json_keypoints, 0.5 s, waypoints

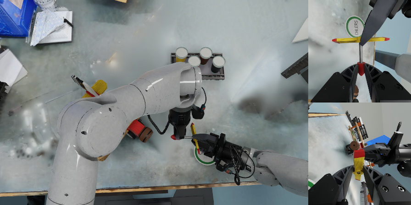R 303 -159 124, 45 87 -21, 43 0 90, 24. L 312 -88 136, -42 1 -91, -91 0 42, 20. Camera 120 6 1026, 34 -2 -94, -5 -100 0
{"right": {"points": [249.2, -262.9, 148.7, 293.7, -158.6, 103.8, 312.5, -158.9, 143.3]}, "left": {"points": [363.0, -88.6, 244.7, 294.4, -87.7, 144.3, 330.3, -87.5, 127.6]}}

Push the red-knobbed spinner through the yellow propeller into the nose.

{"right": {"points": [250.5, -268.7, 152.6, 300.3, -164.0, 120.1, 308.7, -164.3, 138.2]}, "left": {"points": [362.1, -90.3, 244.7, 302.4, -89.5, 140.1, 320.5, -89.5, 131.7]}}
